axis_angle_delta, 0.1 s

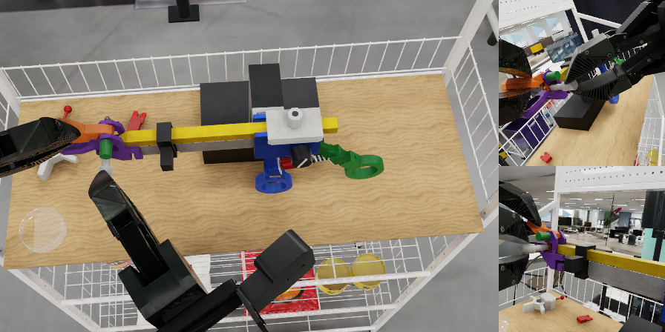R 495 170 211, 86 48 -16, -8 -19 -98, 12. L 540 209 240, 50 -77 -40, 11 52 -85, 12. Camera 239 38 774, 43 -3 -90, -8 -100 0

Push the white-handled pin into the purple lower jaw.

right position: 0.2 0.0 0.0; rotation: -0.99 -0.15 0.00 3.0; gripper: 0.0
left position: 0.0 0.0 0.0; gripper: 0.0
